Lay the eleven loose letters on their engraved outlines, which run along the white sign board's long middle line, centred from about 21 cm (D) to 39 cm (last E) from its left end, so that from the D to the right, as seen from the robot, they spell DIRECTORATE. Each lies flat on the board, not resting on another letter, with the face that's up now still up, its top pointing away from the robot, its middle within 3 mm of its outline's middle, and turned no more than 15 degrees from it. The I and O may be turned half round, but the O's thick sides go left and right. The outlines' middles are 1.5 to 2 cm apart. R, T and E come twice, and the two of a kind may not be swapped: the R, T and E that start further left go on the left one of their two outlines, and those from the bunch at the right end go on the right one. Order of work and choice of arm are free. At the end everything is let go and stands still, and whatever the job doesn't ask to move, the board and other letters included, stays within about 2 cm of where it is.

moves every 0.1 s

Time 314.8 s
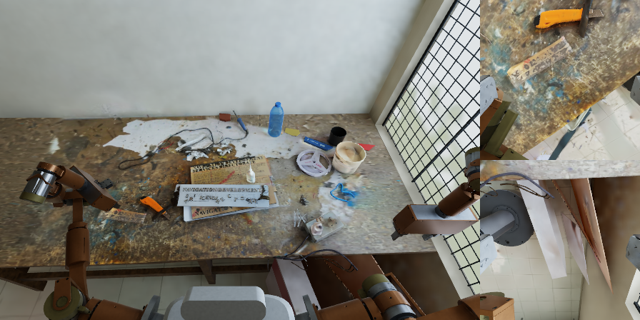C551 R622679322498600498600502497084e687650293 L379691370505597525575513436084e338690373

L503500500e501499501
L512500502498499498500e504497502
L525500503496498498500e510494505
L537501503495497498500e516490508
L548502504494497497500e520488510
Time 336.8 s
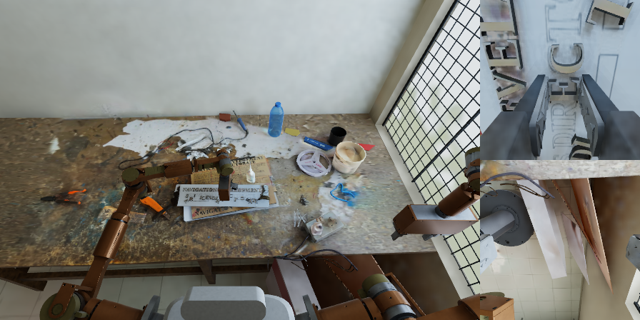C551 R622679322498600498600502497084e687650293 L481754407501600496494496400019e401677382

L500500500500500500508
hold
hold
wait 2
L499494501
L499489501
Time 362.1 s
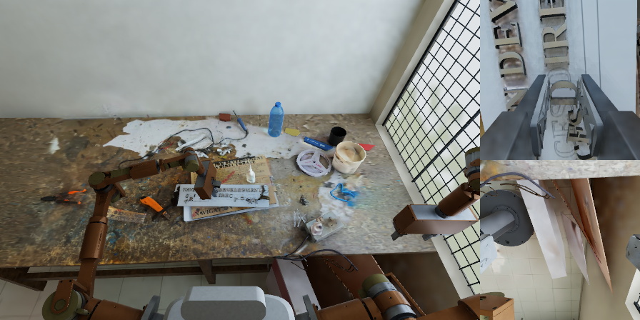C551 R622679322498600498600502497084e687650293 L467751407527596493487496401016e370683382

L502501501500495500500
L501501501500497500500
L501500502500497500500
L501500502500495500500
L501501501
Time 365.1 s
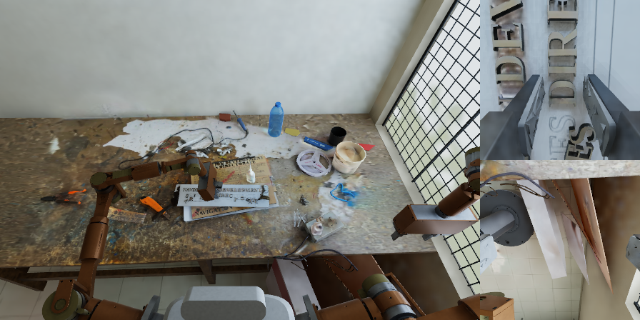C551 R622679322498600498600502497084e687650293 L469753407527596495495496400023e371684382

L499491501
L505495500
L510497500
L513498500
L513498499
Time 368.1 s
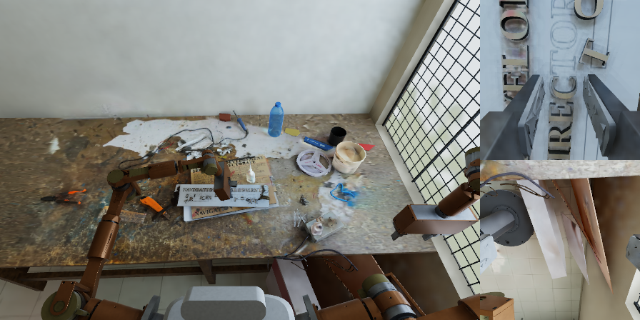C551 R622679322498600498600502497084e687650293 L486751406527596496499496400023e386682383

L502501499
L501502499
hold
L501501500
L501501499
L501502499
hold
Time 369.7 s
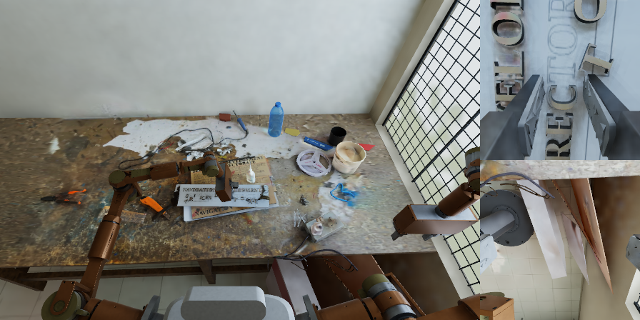C551 R622679322498600498600502497084e687650293 L487753406527596496499496400021e387683383

L499501500500500500493
hold
hold
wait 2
L499494501
L499488502
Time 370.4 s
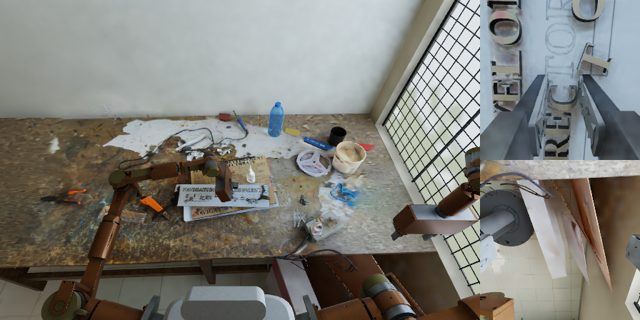C551 R622679322498600498600502497084e687650293 L487753406527596496499496400017e387683383

L499490501
L499496501
L499499502500501500500
L499501501500502500500
L499502501500502500500
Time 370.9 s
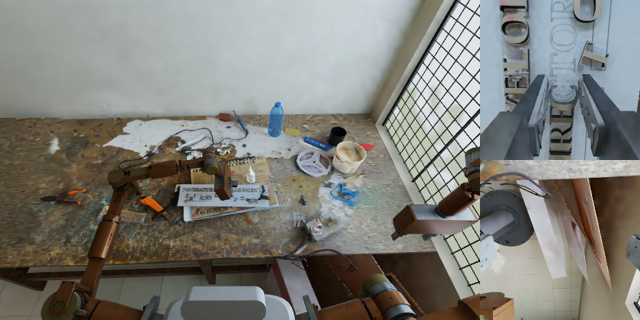C551 R622679322498600498600502497084e687650293 L486751407527596496497497400017e387682383

hold
L499500501500502500500
hold
L500501500
L501502499
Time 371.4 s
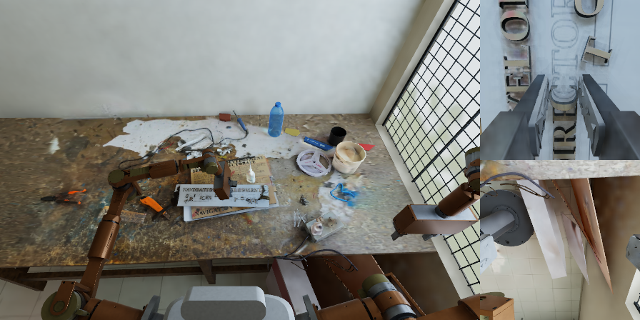C551 R622679322498600498600502497084e687650293 L486751407527596495495496400017e387682383

L502502499
hold
hold
L501501499
L501502499
hold
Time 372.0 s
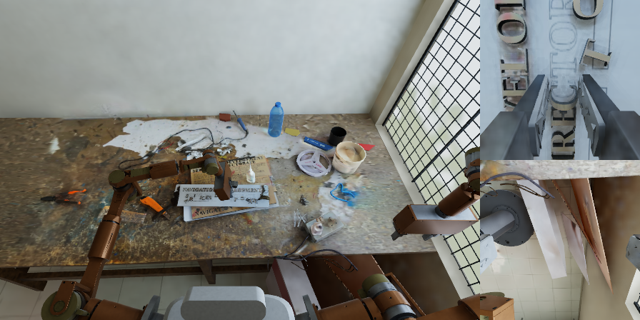C551 R622679322498600498600502497084e687650293 L486752407527596495495496400017e387683383

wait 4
L500500501
L501501501
L501502500
L501503499
L500503499
L500502499
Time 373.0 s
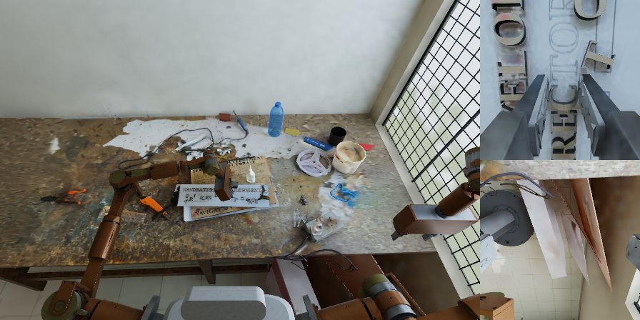C551 R622679322498600498600502497084e687650293 L487753407527596495495496400017e388683383

L500501500500500500507
L500500500500500500507
hold
hold
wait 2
L499494501
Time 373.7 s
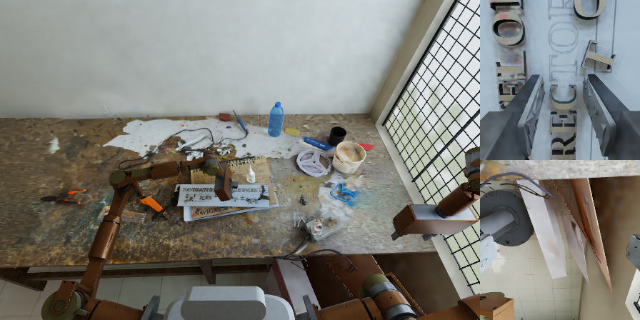C551 R622679322498600498600502497084e687650293 L487753406527596495495496400023e388683383

L498489502
L499491502
L502495498500502500500
L504497495501505500500
L504499496501504500500
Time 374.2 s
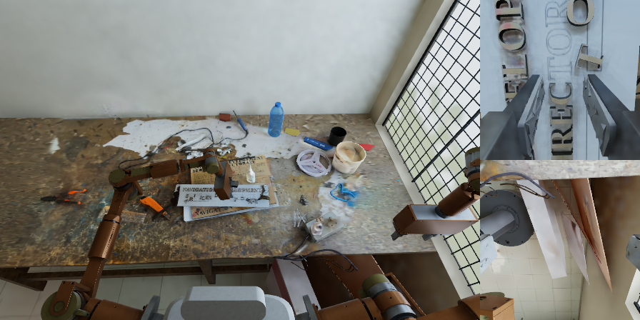C551 R622679322498600498600502497084e687650293 L487750406527596495492497400023e388682383

L504499496500504500500
L504500495500505500500
L504500496500504500500
L503500497500505500500
L503501497500506499500
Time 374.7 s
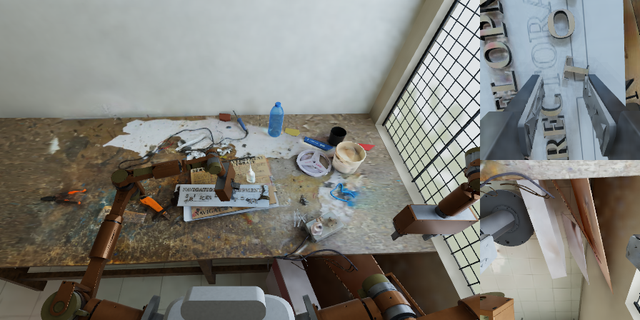C551 R622679322498600498600502497084e687650293 L489750404526596492482497402023e390682383

L502501498500504499500
L502501498500503500500
L503500498500504500500
L502500497500505500500
L501501498500504500500
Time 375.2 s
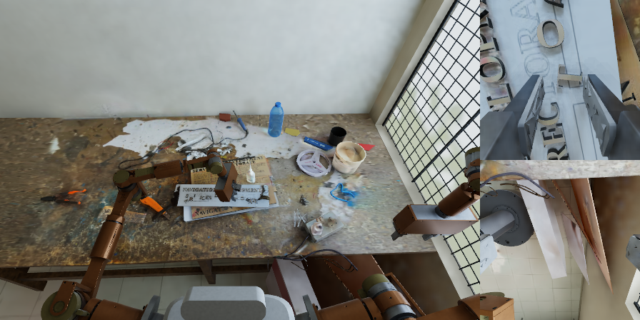C551 R622679322498600498600502497084e687650293 L490751402526596490475497403023e392683383

L502501498500504500500
L502501498500504500500
hold
L501500499500504500500
L501500499500506500500
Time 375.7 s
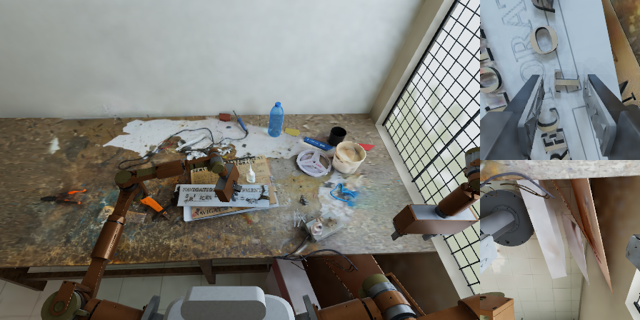C551 R622679322498600498600502497084e687650293 L491751402525596489467497405023e393683383

L501501499500504500500
L501501499
L501501499
L501502499
hold
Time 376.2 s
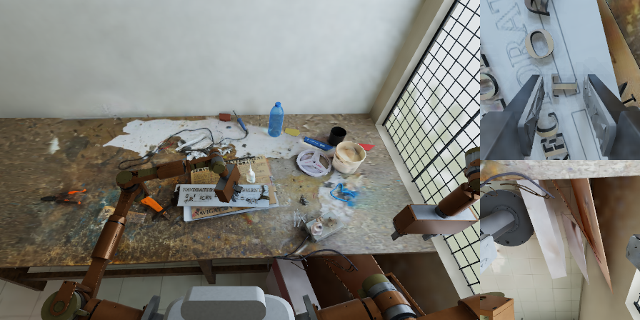C551 R622679322498600498600502497084e687650293 L491751401525596488465497406023e394684383

L501501499
L501501499
L501502499
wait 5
L500502500
L500503500
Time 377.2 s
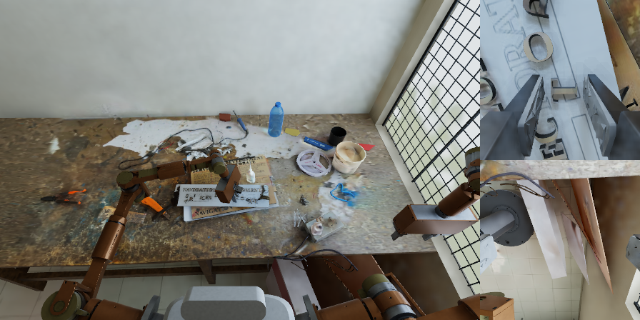C551 R622679322498600498600502497084e687650293 L492752401525596488465497406023e394684383

L501503499
L501503499
L500502500500500500492
L499501500500500500492
hold
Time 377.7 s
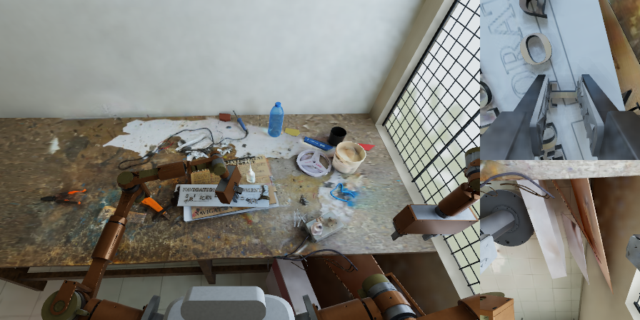C551 R622679322498600498600502497084e687650293 L492753400525596488465497406016e394685383

hold
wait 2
L499494501
L499488502
L499491502
L499495504500497500500
